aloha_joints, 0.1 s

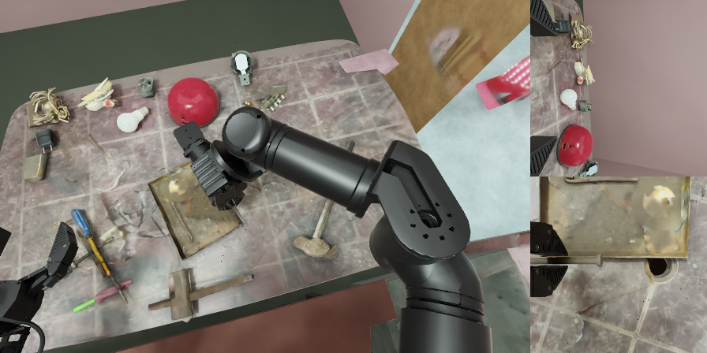R joints -88 -31 94 -74 -156 60 -66, 474 -117 86, 1 0 -100, 31 -95 0, 12. L joints 7 8 14 -156 14 69 -10, 481 228 246, 95 -16 -26, -16 -99 2, 108. Camera 275 -156 774, 33 -8 -94, -24 -97 0
[0.119, 0.132, 0.238, -2.726, 0.237, 1.210, -0.177, 1.00, -1.532, -0.540, 1.647, -1.293, -2.731, 1.049, -1.147, 0.11]

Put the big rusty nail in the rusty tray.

[0.119, 0.132, 0.238, -2.726, 0.237, 1.210, -0.177, 1.00, -1.533, -0.459, 1.656, -1.208, -2.743, 1.045, -1.152, 0.00]
